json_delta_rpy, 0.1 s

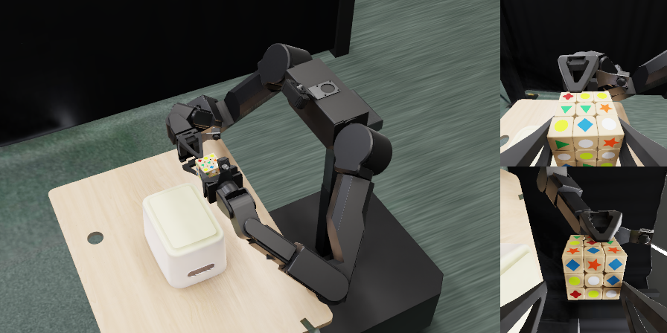R 482 -41 278, 2 100 -1, 4 1 100, 77. L 472 7 301, 0 -100 -9, -100 0 -1, 57. Base. Camera 1045 1303 1799, -32 -61 -73, -88 47 0

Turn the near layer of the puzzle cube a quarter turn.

{"right": {"position": {"x": 0.1, "y": 0.2, "z": 1.9}, "rotation": {"roll": 0.2, "pitch": -0.4, "yaw": 0.1}, "grip": 0.42}, "left": {"position": {"x": -0.4, "y": -0.3, "z": -3.4}, "rotation": {"roll": 0.7, "pitch": 0.2, "yaw": -0.1}, "grip": 0.42}}
